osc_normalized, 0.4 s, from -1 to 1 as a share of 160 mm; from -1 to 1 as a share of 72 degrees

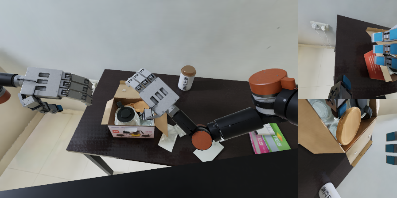R 513 -35 162, 41 2 -91, -91 -4 -41, 127, tips -101 -37 149, -154 -188 135, -124 -204 134, -97 -224 130. L 529 283 193, 36 3 -93, 35 -93 11, 83, tips -101 53 142, -125 156 144, -94 167 143, -62 176 139. Base. Head -8 52. Camera 129 -9 682, 61 -8 -79, -13 -99 0

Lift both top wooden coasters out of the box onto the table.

[0.033, 0.003, 0.011, -0.002, -0.011, 0.000, -0.65, 0.001, -0.021, -0.006, 0.043, 0.057, 0.026, 0.040, 0.057, 0.023, 0.038, 0.059, 0.025, 0.000, 0.000, 0.000, 0.000, 0.000, 0.000, -0.15, 0.000, 0.000, 0.000, 0.000, 0.000, 0.000, 0.000, 0.000, 0.000, 0.000, 0.000, 0.000, 0.000, 0.000, 0.000, 0.000, 0.000]
